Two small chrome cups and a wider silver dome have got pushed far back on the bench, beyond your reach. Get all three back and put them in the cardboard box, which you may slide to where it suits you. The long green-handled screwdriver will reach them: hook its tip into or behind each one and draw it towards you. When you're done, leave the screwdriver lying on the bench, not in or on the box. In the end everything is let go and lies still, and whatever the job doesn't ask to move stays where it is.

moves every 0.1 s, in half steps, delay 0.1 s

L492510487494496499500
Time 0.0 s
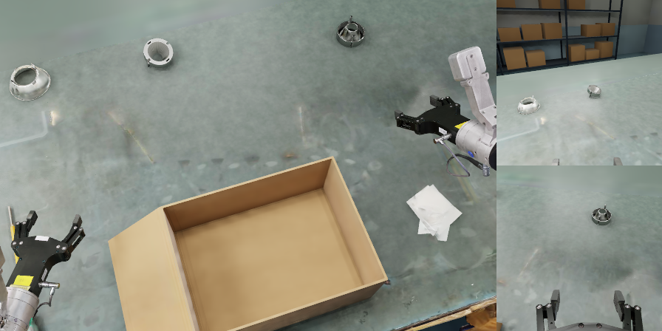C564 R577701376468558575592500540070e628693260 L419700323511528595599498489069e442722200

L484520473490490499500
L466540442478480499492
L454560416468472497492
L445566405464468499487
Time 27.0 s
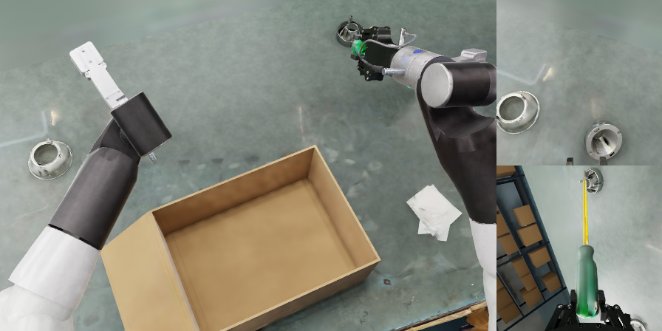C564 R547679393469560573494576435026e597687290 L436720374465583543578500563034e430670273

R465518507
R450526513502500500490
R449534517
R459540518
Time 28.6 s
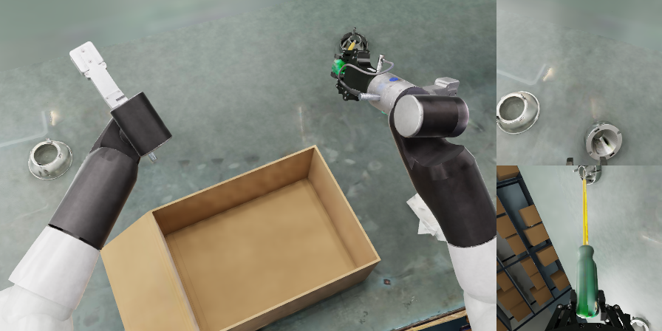C564 R542687387467555577483576438026e596699282 L436720374465583543578500563034e430670273

R524502433499508518490
R524504433499508518490
R524504431497508518490
R522504430497508518490
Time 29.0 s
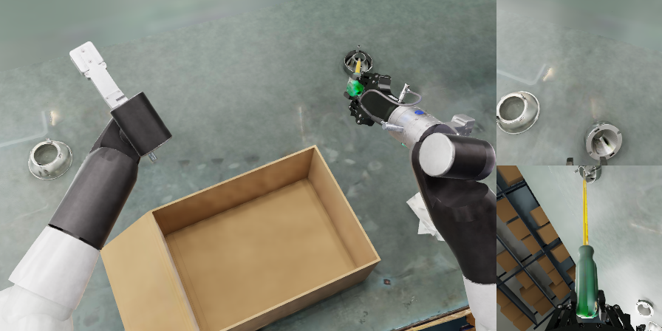C564 R547684372464549580467573441026e601707271 L436720374465583543578500563034e430670273

R522506432497508520490
R522506432497508520490
R522508430497508518490
R520508430497508518490
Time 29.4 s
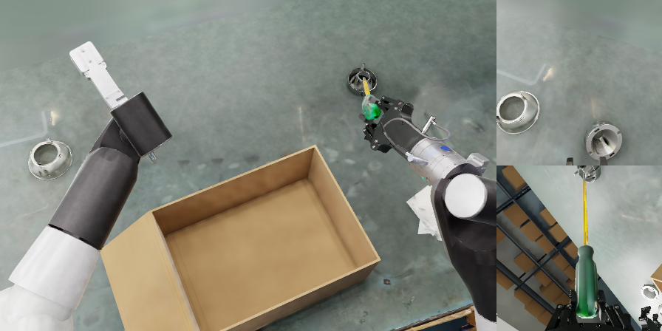C564 R552683360463544582455569443026e603713262 L436720374465583543578500563034e430670273

R517504442498508516490
R513502453498506512490
R504502472497502508490
R499500490
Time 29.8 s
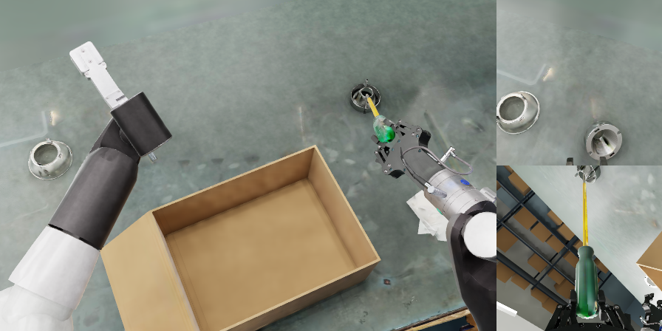C564 R555682352463540584447565446026e603717254 L436720374465583543578500563034e430670273

R496502497
R496504497e492504499
R496506497e490506499
R496504497
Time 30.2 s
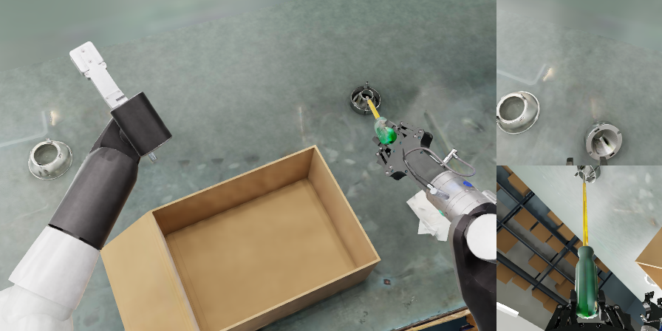C564 R555682351463541584446564445026e603717254 L436720374465583543578500563034e430670273

R496504497
R496504497
R496504497
R496504497
R496504497
R496504497
R498504498
R498504498
R498504498
R498504498
R498504500
R498504500
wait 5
R497494493
R496486487
R496454485
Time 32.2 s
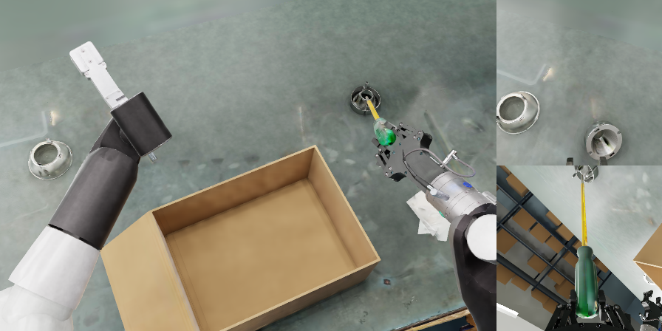C564 R554682350462542583446563444026e605715256 L436720374465583543578500563034e430670273

R500426486503500496490
R522450503510492475490
R545488523513486455490
R553524528507484451490
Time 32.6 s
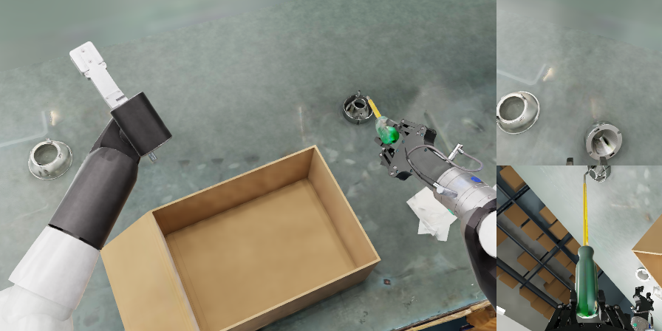C564 R556677349462547580461570440026e614707261 L436720374465583543578500563034e430670273

R553532528509484449490
R551540526508482449490
R549542525506482448490
R551540528508482449490
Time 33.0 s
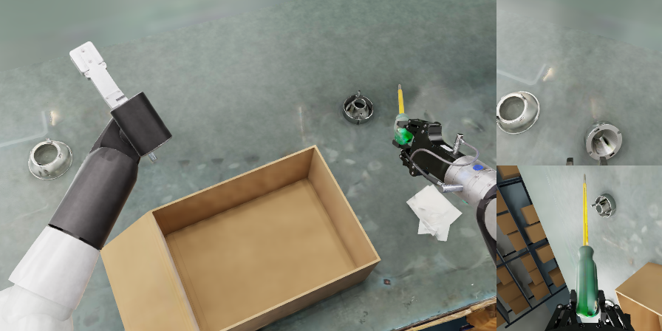C564 R566688354471559575504580440026e624700257 L436720374465583543578500563034e430670273

R549538527509482449490
R549540525508482449490
R547540525508480449490
R547538527508480449490
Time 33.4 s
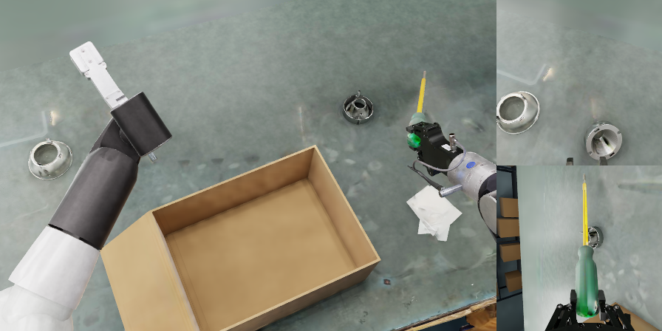C564 R574697358481564574537575445026e630693256 L436720374465583543578500563034e430670273

R545538527506480448490
R543536526508480449490e526452500
R543532526509480451490e524454500
R545534525508480449490
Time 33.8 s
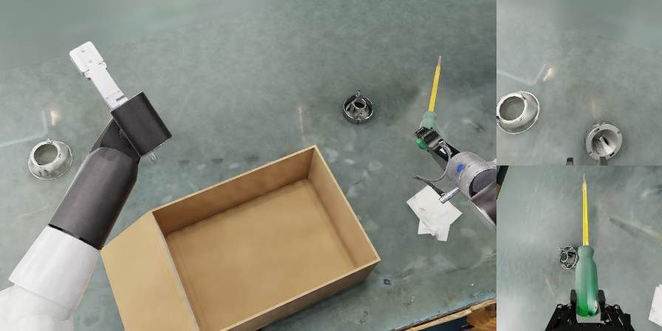C564 R584709363496567574573552456026e635686255 L436720374465583543578500563034e430670273

R543534526508478449490
R538534528505478450490
R541536526505478450490
R538536528507478451490e503488505
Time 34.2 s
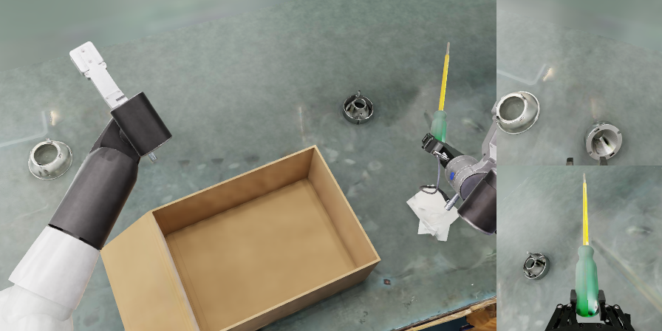C564 R591717367507565576591526469026e636683255 L436720374465583543578500563034e430670273

R539540526505478450490
R525548520505484464490
R514556512505490480490
R503558505501494492490
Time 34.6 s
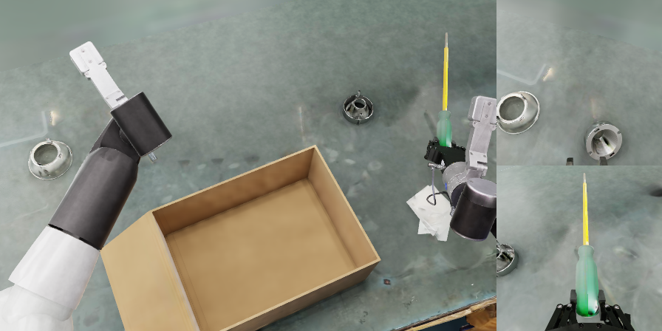C564 R598731370516560578598500480026e636684255 L436720374465583543578500563034e430670273

R499552504
R497530506
R495518503
R497500506
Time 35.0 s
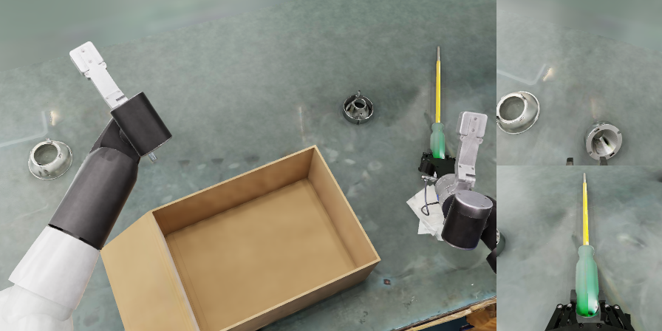C564 R598738370516560578598500480026e635686255 L436720374465583543578500563034e430670273

R497496506
R497494506
R497492504
R497492504
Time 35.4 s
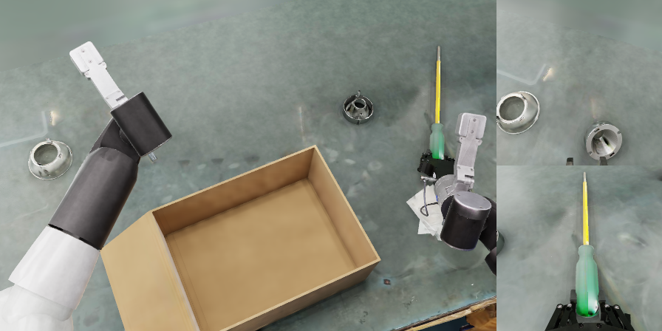C564 R598738370516560578598500480026e635686255 L436720374465583543578500563034e430670273

R497492504
R497492504
R497492504
R497492504
R497492504
R497492504
R497494504
R499496504
R499496504
R500496502
R500496502
R500496502
R500496502
R500496502
R500496502
R500496502
hold
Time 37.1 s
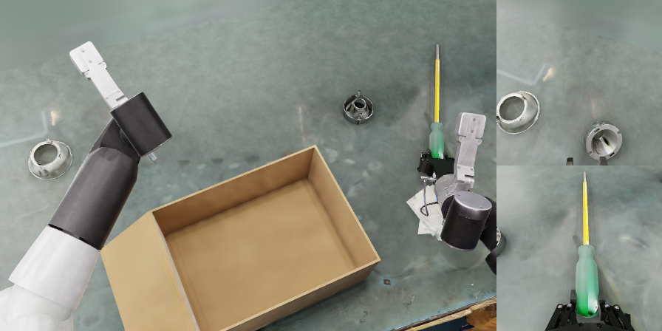C564 R598738371515560579598500481026e635686255 L436720374465583543578500563034e430670273

hold
hold
hold
R500500500500500500524 L499512506
R500500500500500500524 L496522512
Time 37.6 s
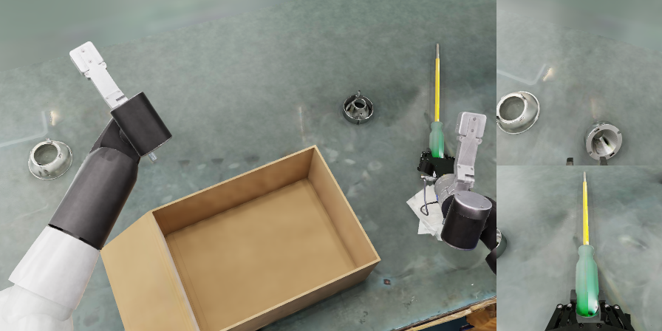C564 R598737371515560579598500481028e635686255 L436721375465583544578500563034e431670273

R500500500500500500520 L495544521
R500502500500500500505 L494562529
L493560521
L494550513
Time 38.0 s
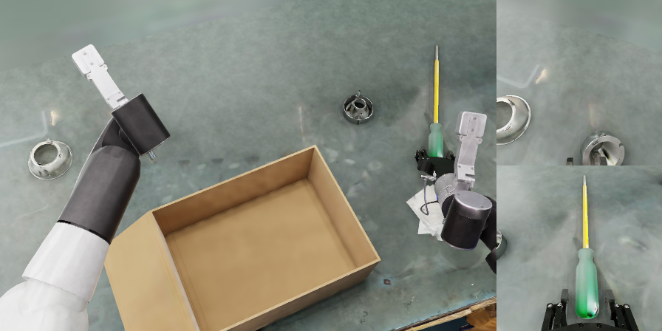C564 R598737371515559579598500481048e635686255 L434731380465583544578500563034e436671275

L495534509
L497524504
L500512502
L502506498
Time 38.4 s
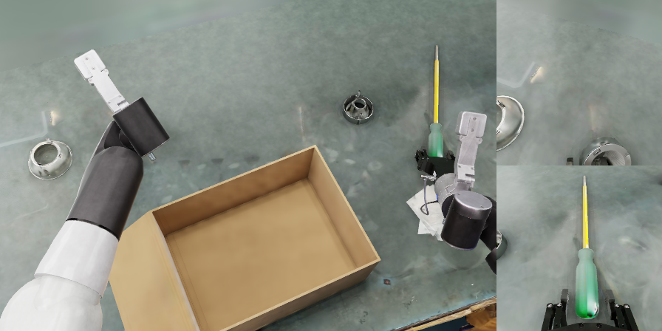C564 R598737371515559579598500481048e635686255 L432734381465583544578500563034e439672276

L504504499
L504504499
L502504498
L502504498
L502504498
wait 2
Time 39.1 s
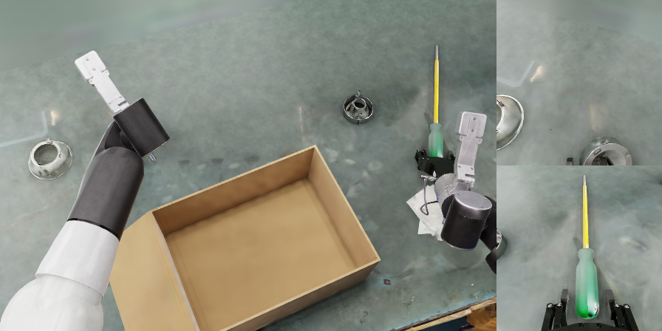C564 R598737371515559579598500481048e635686255 L433735381465583543578500563034e439672276

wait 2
R500490498 L502500500500500500466
R499478496 L502500500500500500466
R499452494 L500500500500500500479
R499434492 L498500500500500500488
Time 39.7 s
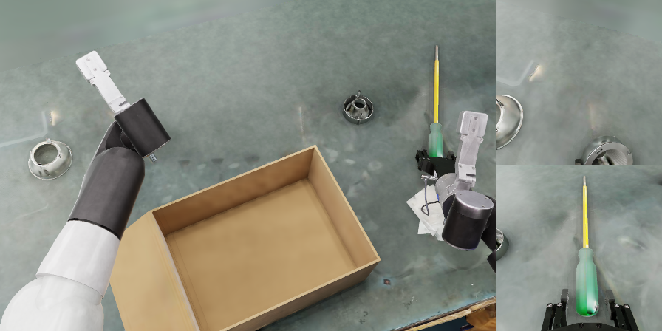C564 R597732369515560578598500481048e636684255 L433735381465583543578500563013e439672276

R501440496 L498500500500500500488
R500458498 L498500500500500500488
R500478498
R500490500
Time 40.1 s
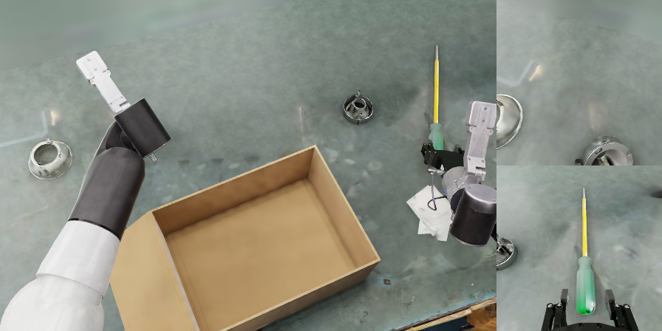C564 R597725369515560579598500481048e637681255 L433735381465583544578500563013e439672276

R500496500
R500496500
R500496500
R500496500
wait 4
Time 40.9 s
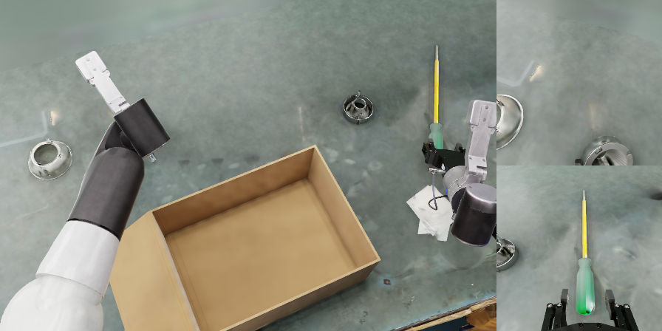C564 R597725369516559579598500481048e635683257 L433735381465583543578500563013e438672276

R488502516 L500486502
R475504531498500500500 L500474502
R445510561496496501500 L519438493502510500490
R423510588494494501500 L539414483506520501490
R394498588483486504500 L565406471510536499490
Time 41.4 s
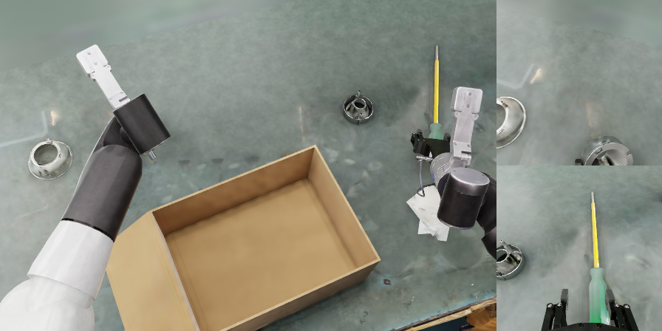C564 R586728381513564575599498484048e624688268 L439722378470582549584499554013e431670273

R380482577475478504500 L585410456512548500490
R384462558471472504500 L590414449512550502490
R392456537465470505500 L592418449510550501490
R426460526475478504500 L597420447512550502490
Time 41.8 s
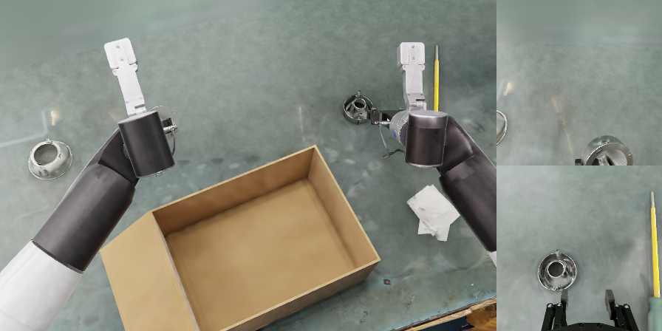C564 R565723391498580559600499504048e609687284 L459706368490578562598497519013e419667267

R451468519488486502500 L599422446512548500490e465468479
R479488507494494501500 L606438441510546499490e474470484
R490496503e507470509 L606448439512542504490
Re515470506 L611470431510538501490
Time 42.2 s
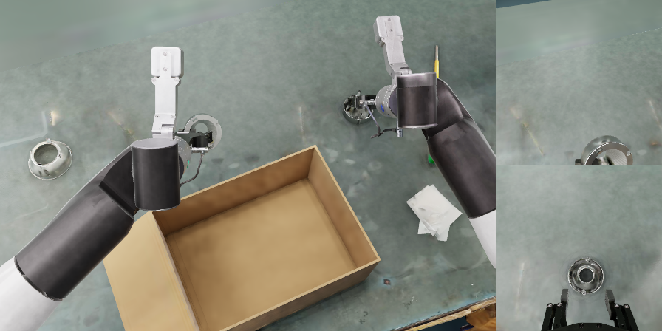C564 R559721392494583555600502509048e604682289 L478695357508573567600497490013e415664264

R510498503 L615484430508534501490
L616494428506530501490
L620498425506530501490
Re508480503 L616520428502530502490e529494524
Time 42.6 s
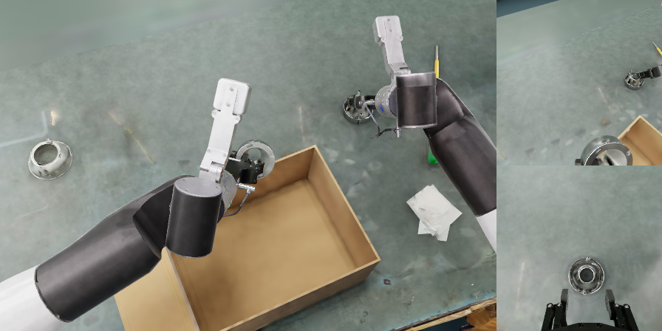C564 R560720392494583556600501509048e606679290 L504694341525570567594499466013e418664267

Re510476503 L613538434497528504490e538494530
R508496503 L578578463489518508490
L551612485478510511490
L522628501476504511490
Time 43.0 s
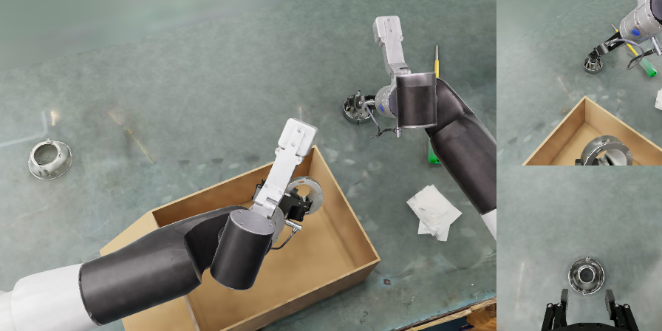C564 R560720392495583556600500509048e607676290 L518711334528578556589500455013e425667271

L513622506478502509490
Re506482503 L503596505487500506490
Re506478503 L504568501495500503490
R506496503 L502544498
